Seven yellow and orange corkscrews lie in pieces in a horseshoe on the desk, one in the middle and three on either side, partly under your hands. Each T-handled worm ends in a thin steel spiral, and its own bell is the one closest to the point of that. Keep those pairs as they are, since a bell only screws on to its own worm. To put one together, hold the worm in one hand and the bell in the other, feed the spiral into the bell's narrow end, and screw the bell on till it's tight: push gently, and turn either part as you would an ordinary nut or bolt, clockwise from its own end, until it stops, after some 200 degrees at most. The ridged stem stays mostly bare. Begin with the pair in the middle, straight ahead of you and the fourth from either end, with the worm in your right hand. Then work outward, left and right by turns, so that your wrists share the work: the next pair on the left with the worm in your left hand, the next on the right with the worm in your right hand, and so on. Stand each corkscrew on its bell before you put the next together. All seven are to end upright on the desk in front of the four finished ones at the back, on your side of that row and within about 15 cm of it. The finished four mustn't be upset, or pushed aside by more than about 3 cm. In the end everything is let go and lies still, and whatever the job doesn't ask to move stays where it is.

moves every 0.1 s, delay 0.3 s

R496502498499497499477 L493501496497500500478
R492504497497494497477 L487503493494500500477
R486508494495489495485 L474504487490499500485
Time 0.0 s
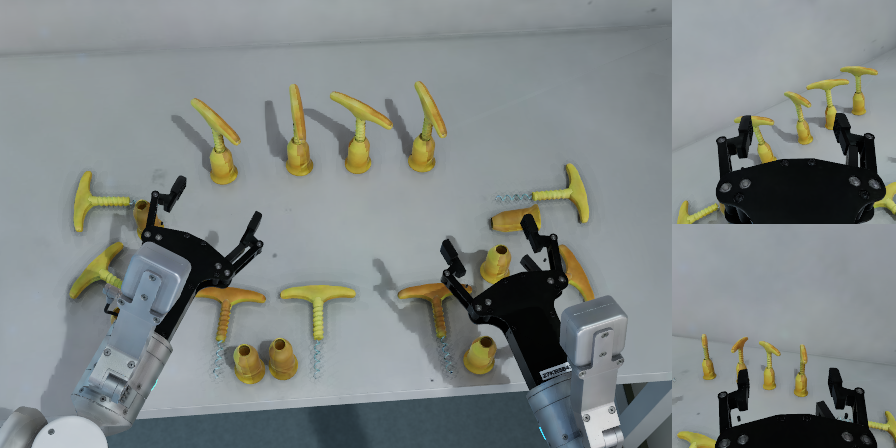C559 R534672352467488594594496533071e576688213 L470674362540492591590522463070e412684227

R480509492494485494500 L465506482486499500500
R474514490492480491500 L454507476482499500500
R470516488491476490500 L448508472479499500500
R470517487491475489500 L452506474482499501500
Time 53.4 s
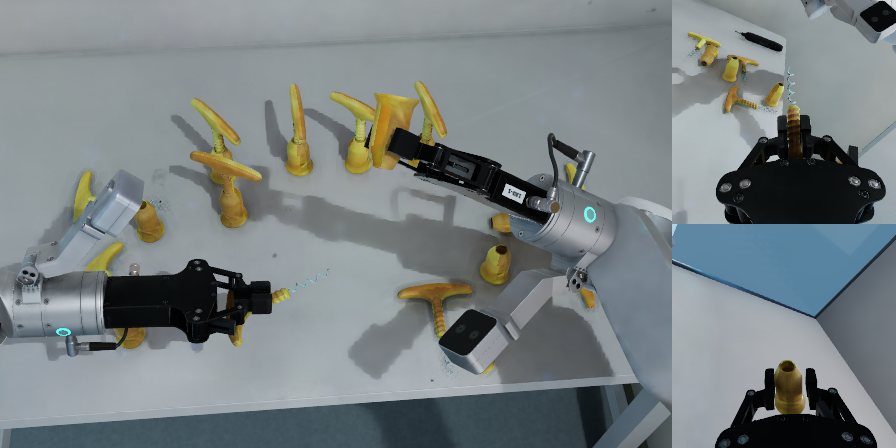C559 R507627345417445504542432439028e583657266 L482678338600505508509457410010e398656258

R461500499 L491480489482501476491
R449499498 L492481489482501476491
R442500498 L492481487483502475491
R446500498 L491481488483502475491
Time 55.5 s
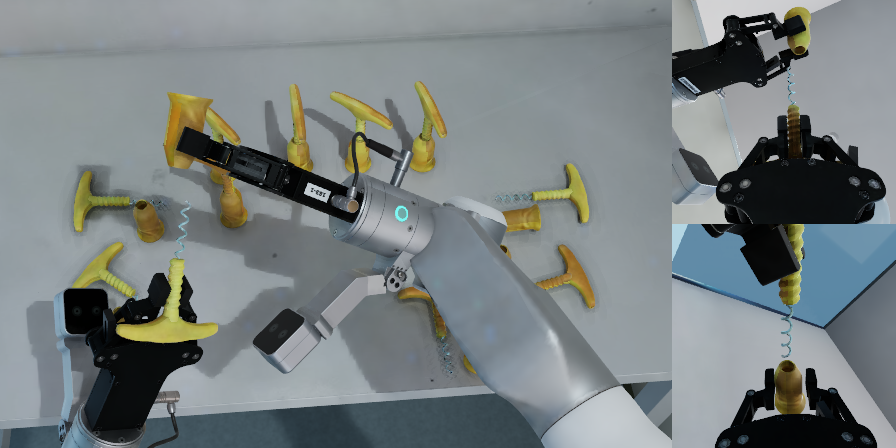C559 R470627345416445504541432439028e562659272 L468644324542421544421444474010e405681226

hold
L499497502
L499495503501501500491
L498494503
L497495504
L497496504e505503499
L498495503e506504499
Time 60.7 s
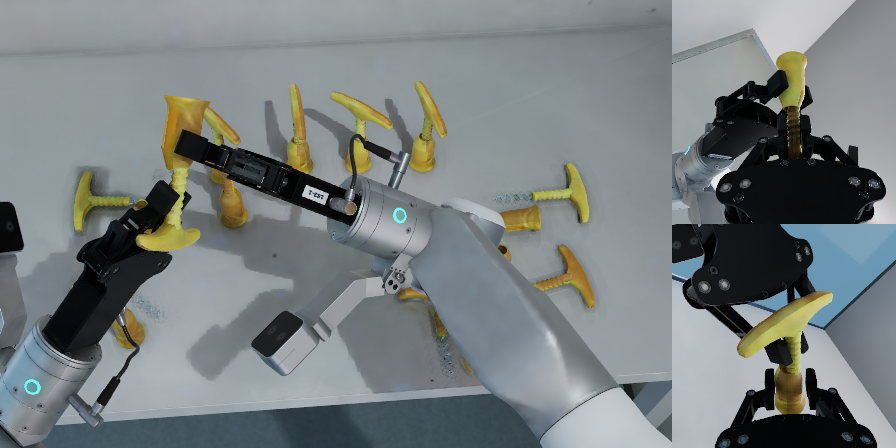C559 R470627344416445504541432439027e562659272 L468632337559440554469421447010e404680226

L499498498504490514491
L499498498504490514491
L500498499503490514491
L500497500503489514491
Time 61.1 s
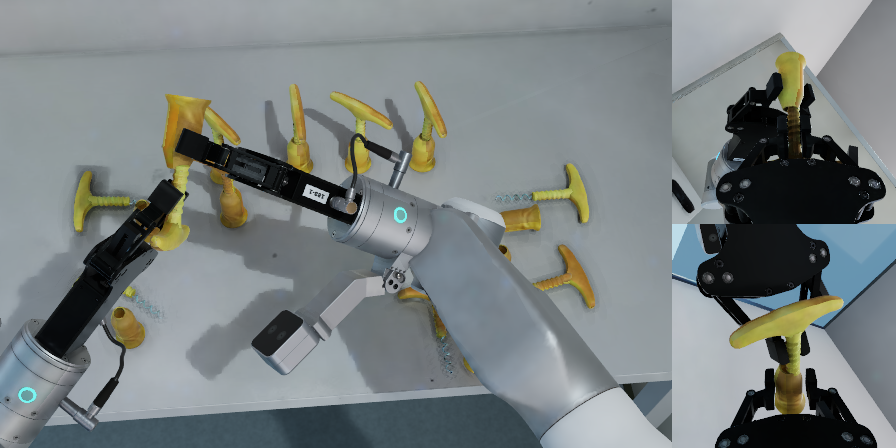C559 R470627344416445504541433439027e562659272 L468632337561450561494420440010e400679223

L500497500504489513491
L499497498504490513491
L499498498504490514491
L500498499504490514491
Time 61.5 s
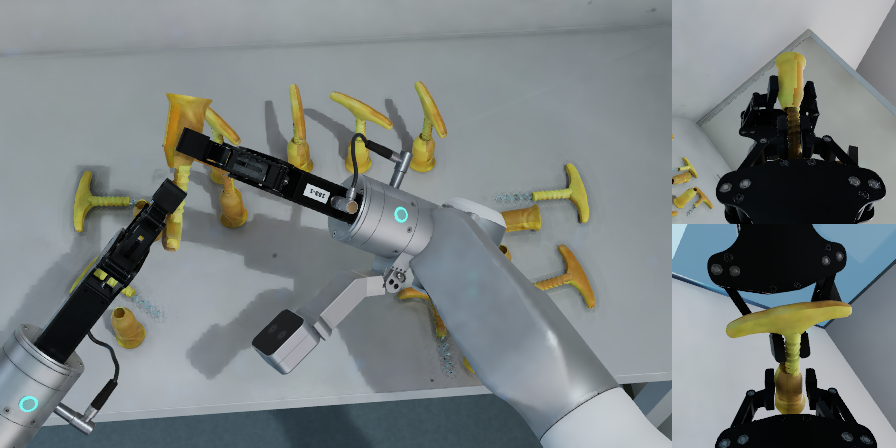C559 R470627345417445504541433439027e562659272 L469632337560460569521424438010e396677221

L500497499503490513491
L500497499503489513491
L500498498504489514491
L501498498504490514491
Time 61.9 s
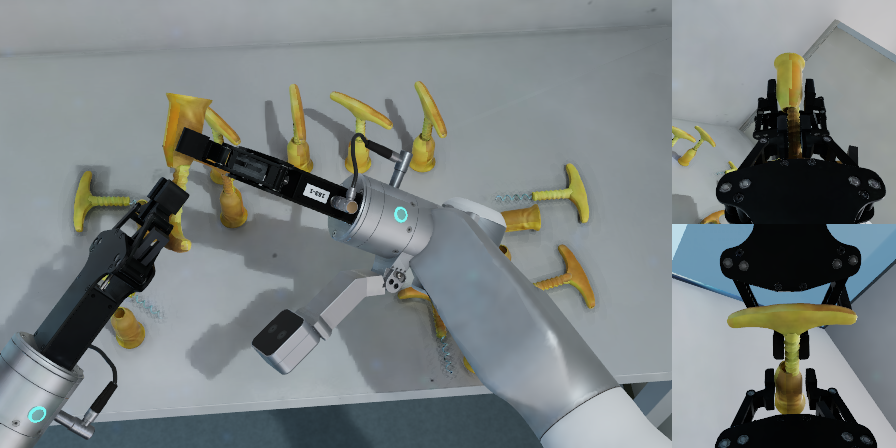C559 R470627345416445504541433439027e562659272 L468632337557469576545434440010e393674219

L501497499504490513491
L501497499504490513491e501500505
L501497499503490514491
L500500500500500500491
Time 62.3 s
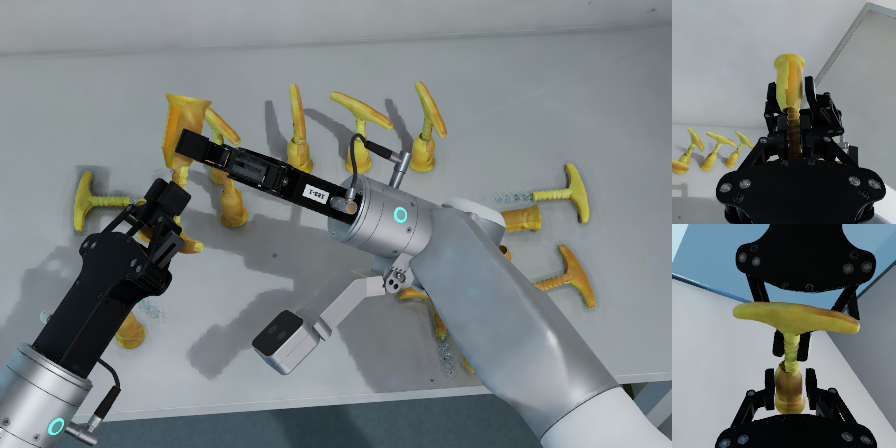C559 R470627345416445504541432439027e562659272 L468632337548477585569450448010e391672220

L500500500500500500491
L499501500500497504491
hold
hold
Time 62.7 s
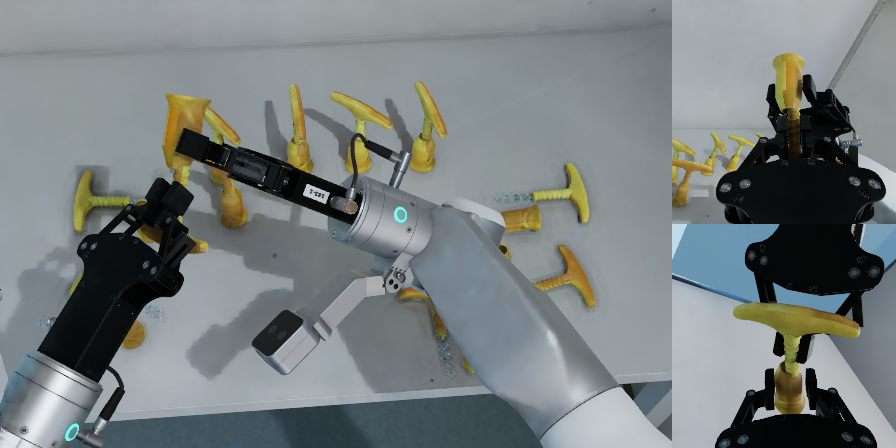C559 R470627344416445504541433439027e562659272 L468632337545480587576457451009e391672220

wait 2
L500500500501500500519
L500500500501500500519
L500501500500500500515
hold
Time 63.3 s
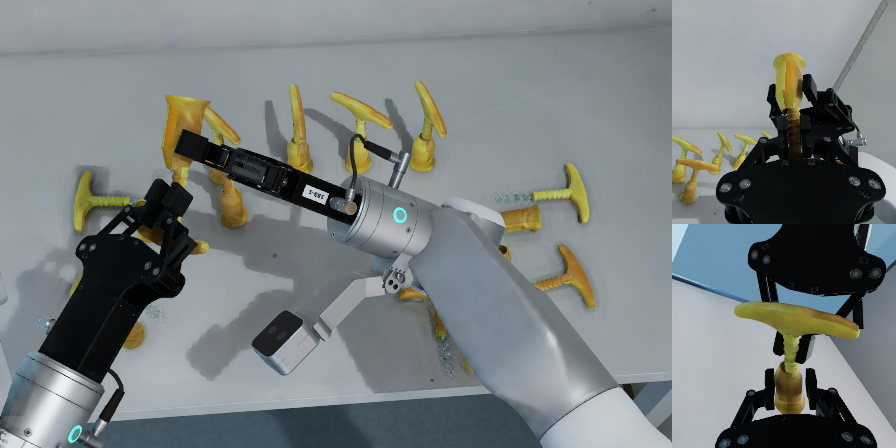C559 R470627344416445504541432439027e562659272 L468632337543481588578459453011e391672221

hold
hold
hold
hold
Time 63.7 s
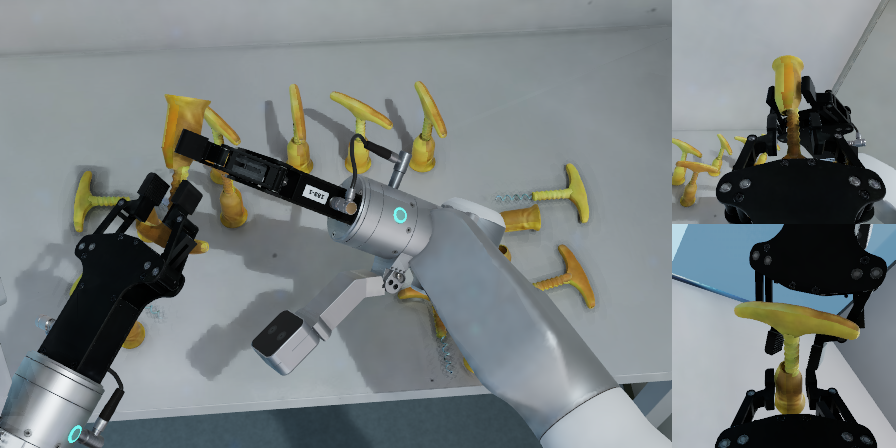C559 R470627344416445504541432439027e562659272 L468632337543480588578459452027e391672220

hold
L493491497504498497500
L486483493507496495500
L484479490509496494500
L484479490509496494500
R503503503496500502490 L491488494505497497500
R505507506493501504490 L498495498
R507516509488502506490 L500497499
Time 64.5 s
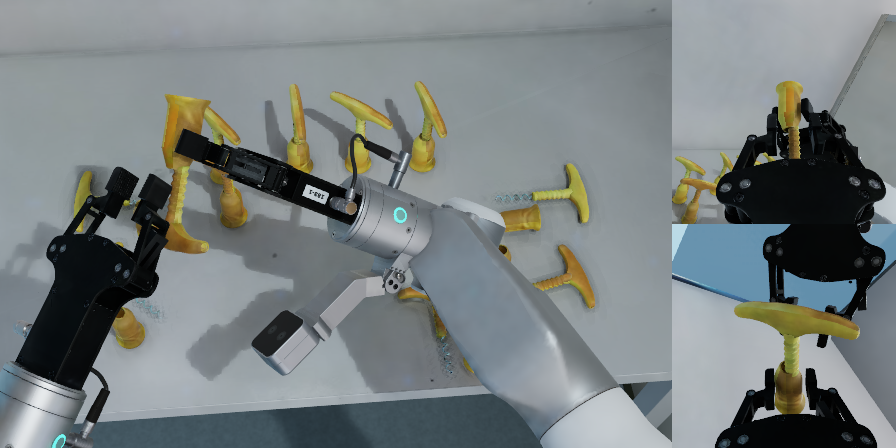C559 R470627344416445504541432439027e562660271 L462625334536467587578458453027e391673217

R509520511483502509490 L500498499
R513527514478503512490 L498506502498500502521
R515531517475503514490 L496514504496499505521
R516534518473503514490e497522478 L491528508493498510514
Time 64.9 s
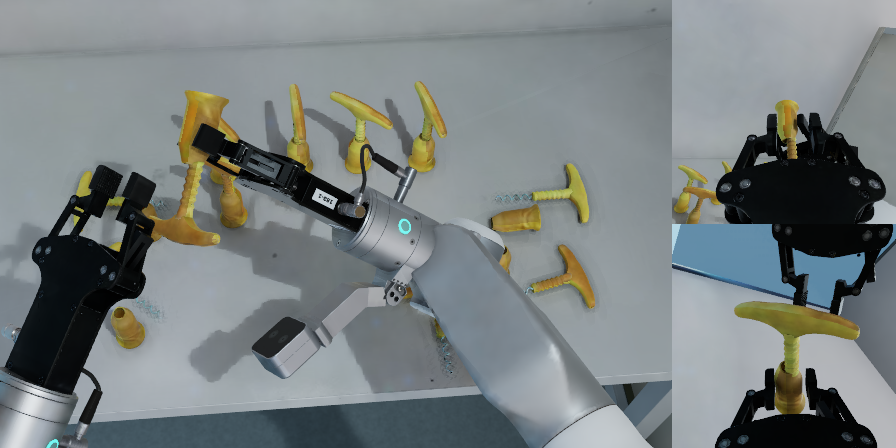C559 R473631348421441514545428447027e561663269 L461624334535466587578459453027e391673216

R516533519473504514490e498520478 L489539511491497514500
R515534517474504514490 L485553516487496519500
R516534517474504515490 L484561517485496522500
R516533518474504515490 L482562518485495523500
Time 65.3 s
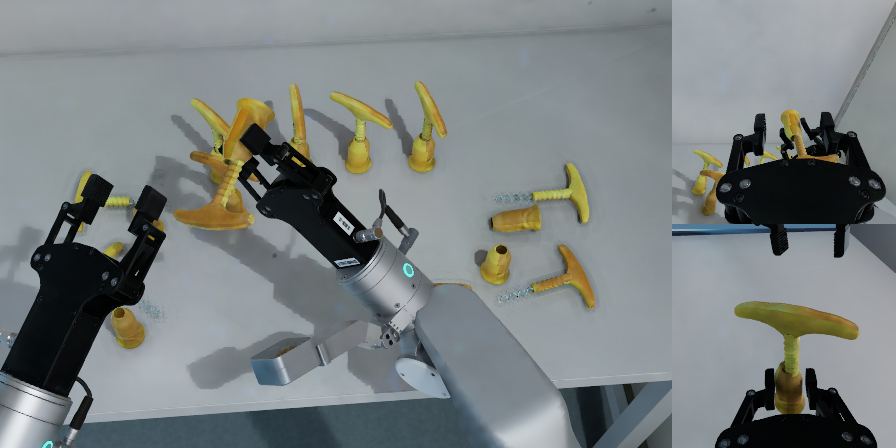C559 R481645358436437545559423476027e559673259 L459634336537479591584465458047e388669215

R517532519473504515490 L482562518485495522500
R516531518473504515490 L485553516487496519500
R517531517474504515490e499507487 L488544514489497516500
R516532518474504515490e501504492 L492529510492498511500
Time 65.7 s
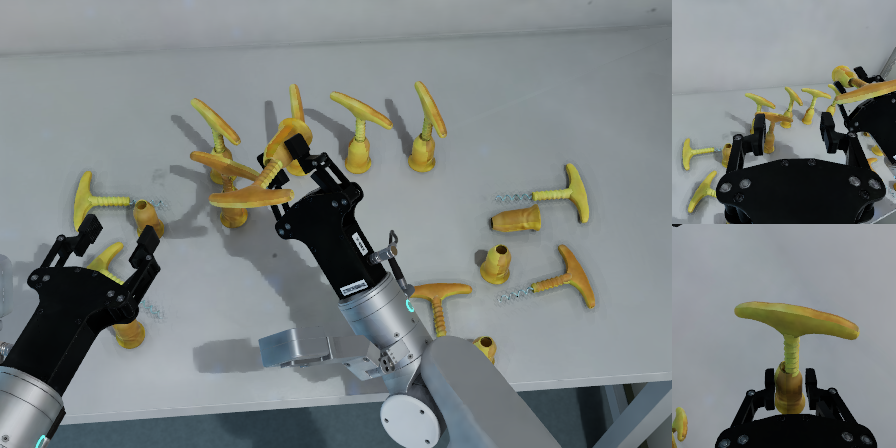C559 R487658366451447569572431498027e557680251 L453658343533508594593483469047e384665217

R514532517475503513490 L495519507495498507500
R515530517475504514490 L497508504498499504500
R516530519474505515490 L500502501
R516530519474504515490e498496507
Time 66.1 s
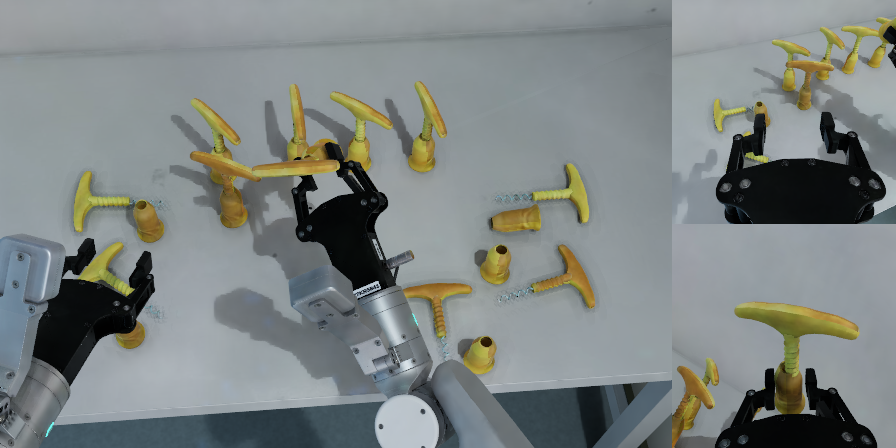C559 R495673374465471589586451518027e555683246 L448675347525529592597499474047e384664222

R516528519475504514490e502493513
R515529519477504512490
R514532518477504513490
R508534511486502508490
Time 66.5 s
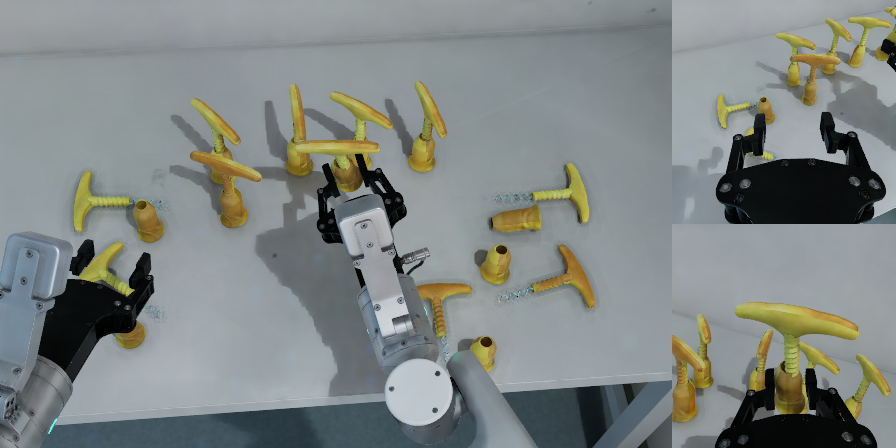C559 R503690383475506597595483526027e552682247 L447676348524530592597501475047e384664223

R503531506496501503490e503494510
R499528501e506495507
R500518501
R499507501
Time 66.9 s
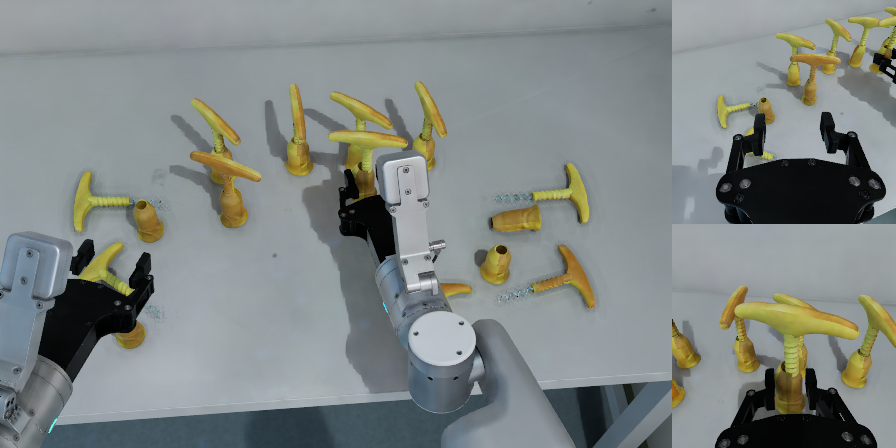C559 R507702388477524594597501524027e551680251 L447676348524530592597501475047e384664223

R498501500
R497498500501499500519
R497498500501499500519
R498499500501500500516
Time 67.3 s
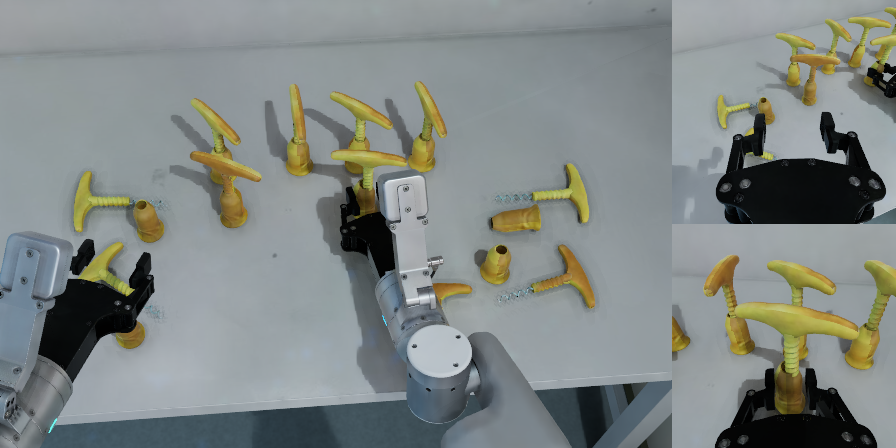C559 R508709388477525594597500523027e552679253 L448676348524530592597501475047e384664223

R498499500
R498499500
hold
hold
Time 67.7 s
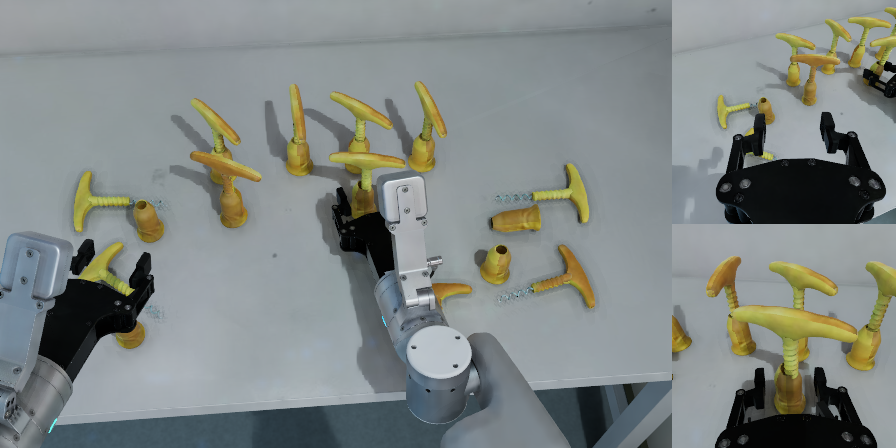C559 R507709388477524594597500524044e552679253 L448676348524530592597501475047e384664223

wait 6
R501495494 L507502499500501500500
R503490488 L514503498501502500500
R510485477499497499494 L527506494501504499500
R516480470498494499494 L537508492501506499500
R530481473496485496495e559500484 L550511489501507498500
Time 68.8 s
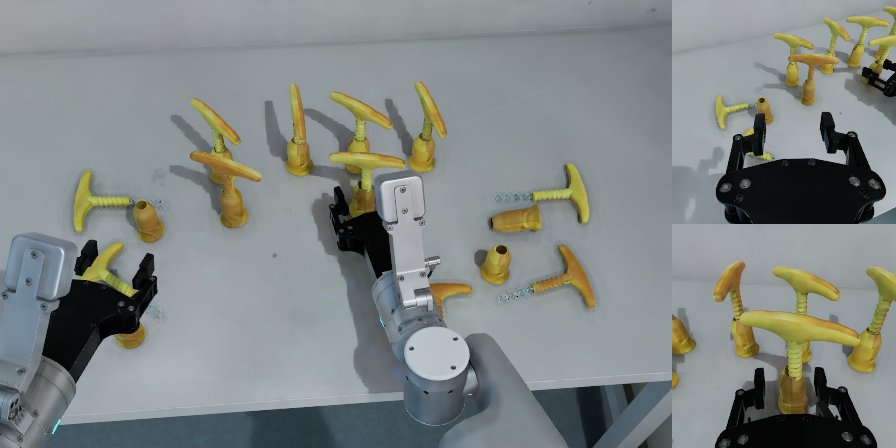C559 R507707387477523594597500524045e554680251 L449677348525530592596501474047e385665223

R542485478494476494500e573485496 L559512488501508498500
R546487482494473492500 L564515487501509498500
R538488483494473492500 L564514487501510498500
R525493484494474492500 L565515486501510498500
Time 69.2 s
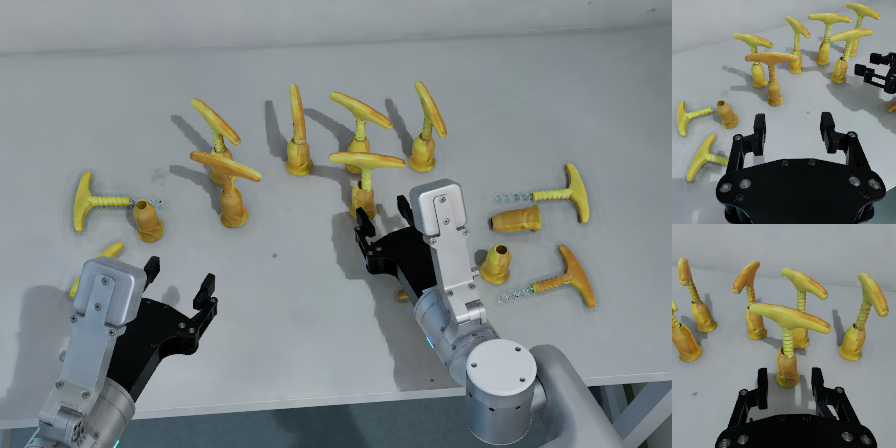C559 R514701376461530587591499541039e569681245 L465681344532528590594501466047e390670226

R515498484493474492500 L565514486501509498500
R503500484493473492500 L566515485501510498500
R499501486494474492500 L566514486501510498500
R494502488495478494500 L563515486501509499500
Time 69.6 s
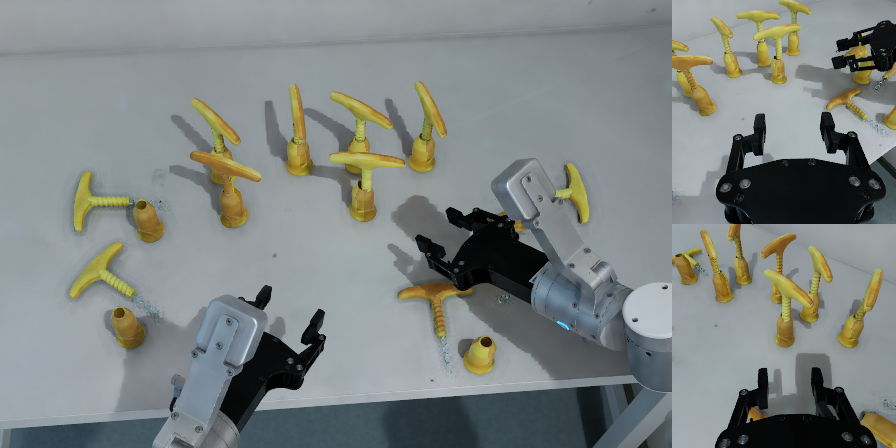C559 R526698367434542562567496574039e589669250 L491687339544526586589501454047e400677231

R491503490495481495500 L563514486501509498500e537512509
R491502492496486496500 L551518493501507498500e533510507
R494500496498491497500 L539522498500505499500
R498501498499496499500 L523522503
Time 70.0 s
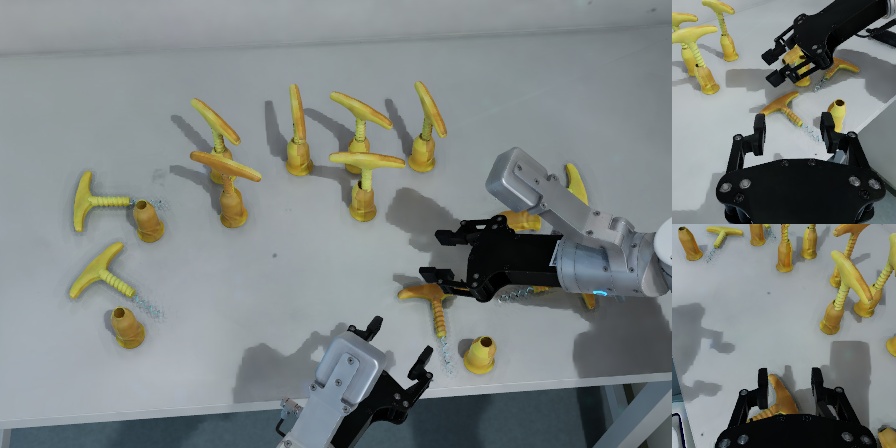C559 R524699360421554530535499594039e590658261 L517693333556523580582501443047e413682236

L513517505
Re504495501 L505510504
Re504495501 L502503501
R503501500
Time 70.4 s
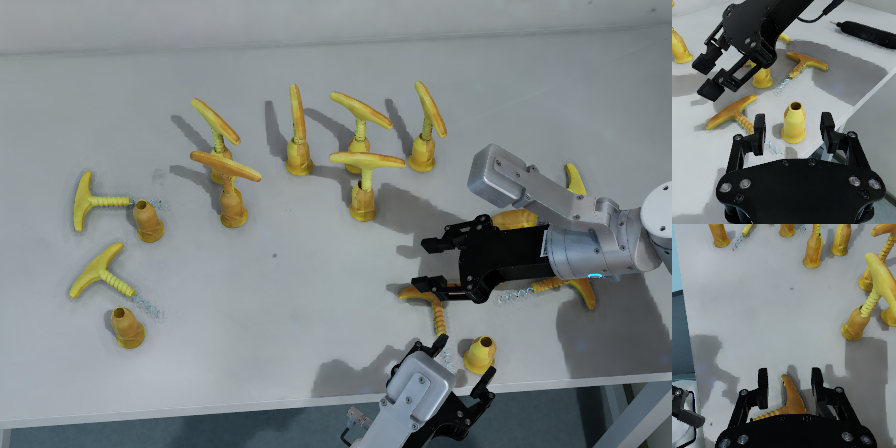C559 R522700359420557520524500597039e586654267 L530701333560523576578500438047e423684239

hold
hold
hold
hold
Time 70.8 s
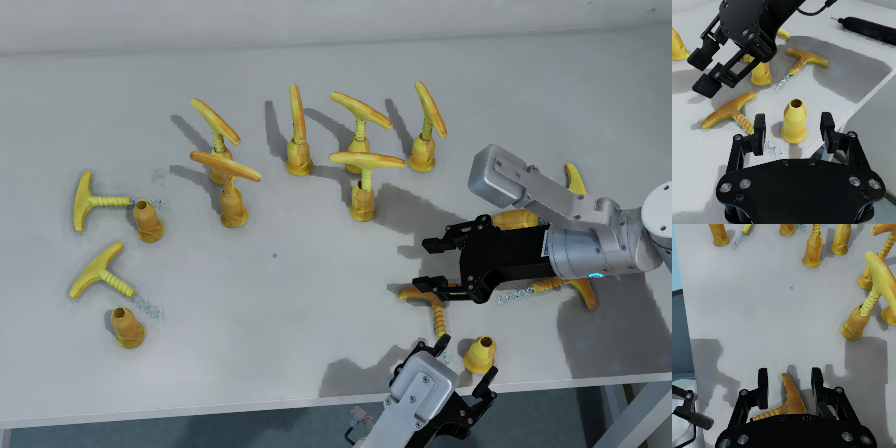C559 R522700359421557520524500597039e586653267 L531702334560523576578500438047e424684239

hold
hold
hold
L503505503
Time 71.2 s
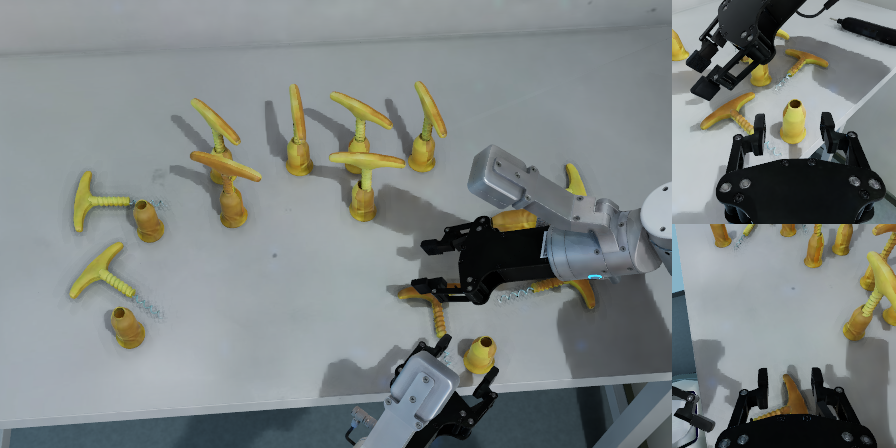C559 R522700358420557520524501597039e586653267 L531702334561523576578500438047e424684239

L506510506
L510514510
L513515513501501500500
L512510512
Re504494501 L510507511
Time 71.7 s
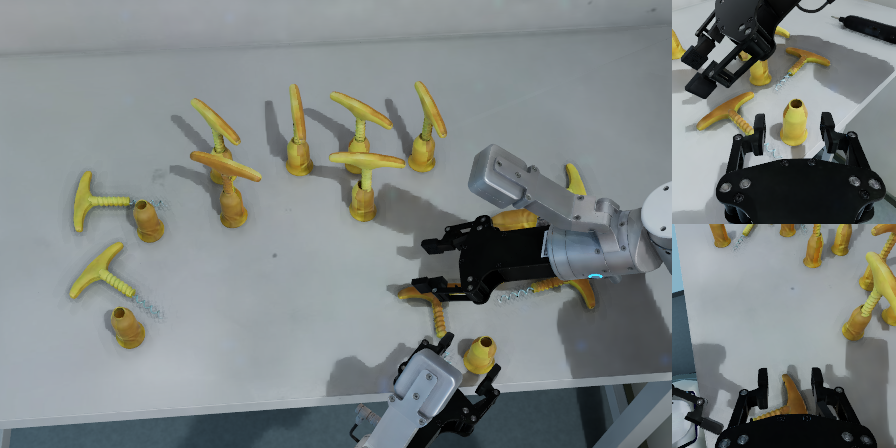C559 R522700358420557520524500597039e587653267 L533705336561522576578500438047e426684240

Re504494501 L506502506500500500460
R502501500 L502500501500500500460
L500501499500500500465
L500501499500500500472
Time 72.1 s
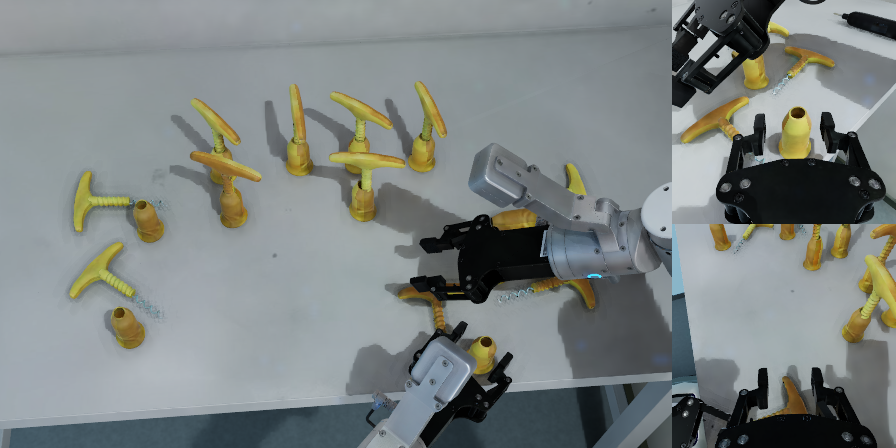C559 R522699358420557520524500597039e587652267 L537709340561522576578500437036e432684243

L500501499500500500472
L500501499500500500472
hold
hold
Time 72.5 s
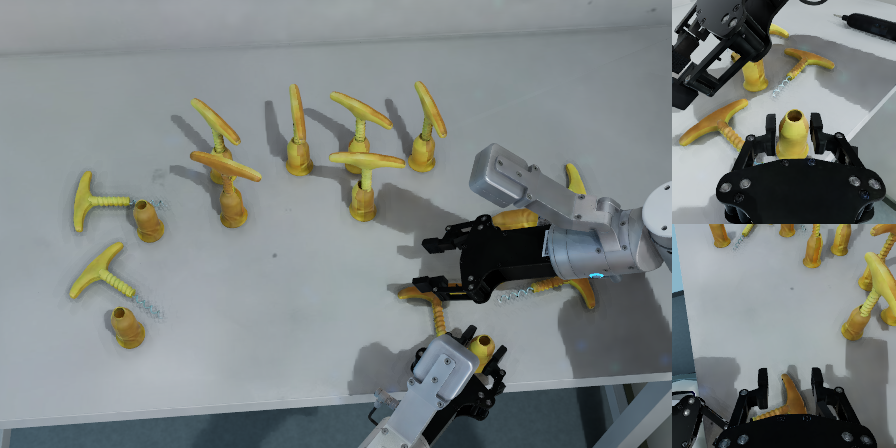C559 R522699358420557520524500597039e587652267 L537708340561521576578500437029e432684243

hold
hold
R498508500 L497493497
R496515501 L495487494
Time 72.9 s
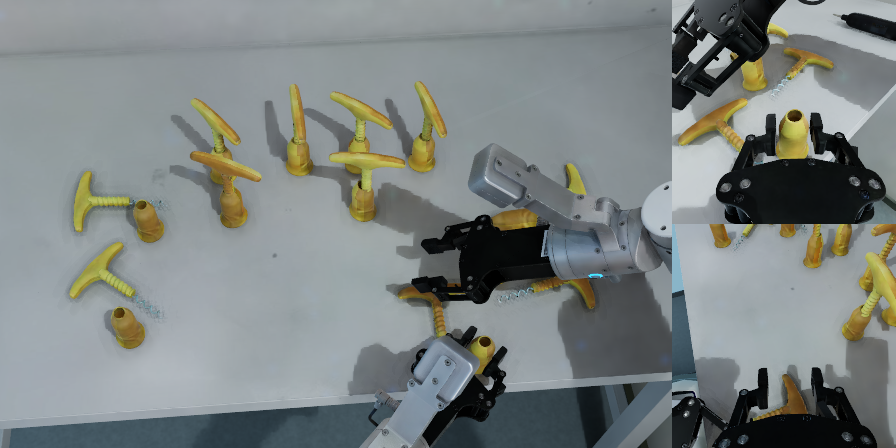C559 R522699358420557520524500597039e587652267 L537709340561521576578500437029e431684243

R492526500 L486477489
R490532500 L477471485
R492531499 L464465482503499501490
R495525499 L455462480506499502490
R498517500 L460459492516500506490
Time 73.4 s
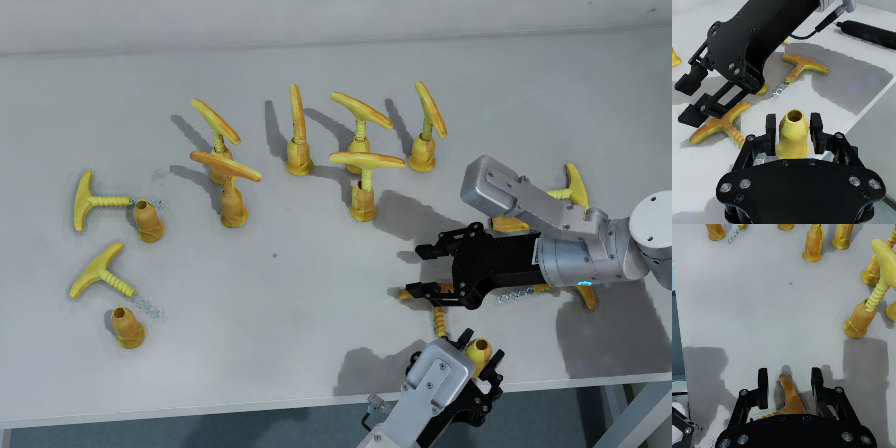C559 R521706359420557520524500597039e584653268 L534702336561522576578500437029e426683241

R498513499 L469457505525500509490
R499507499500499500461 L479459512528500510490
R499503499500499500461 L483462514528500510490
R499501499499500500475 L484463515528500510490
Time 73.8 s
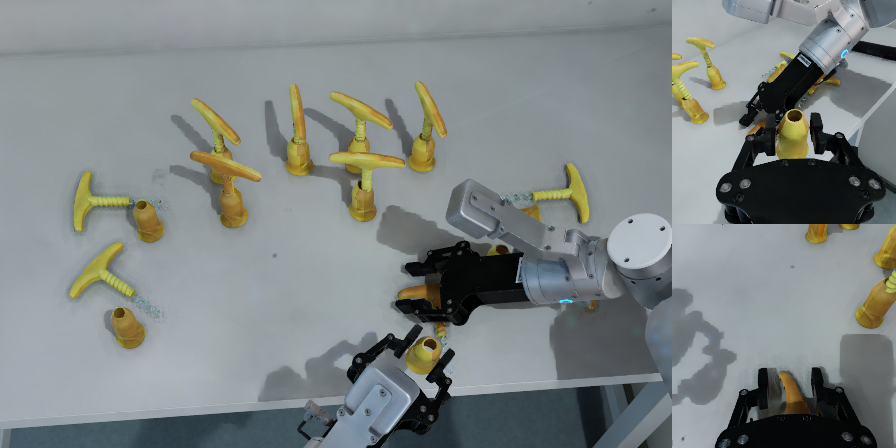C559 R519715360420557520525500597039e579655270 L519685331560512579577516439029e411680237

R498500498499500500484 L484463516528499510490
R498501498500499500484 L484463517528499510490
R500501499500500500484 L484463516528499510490
R500493499e508494500 L483463517529499510490
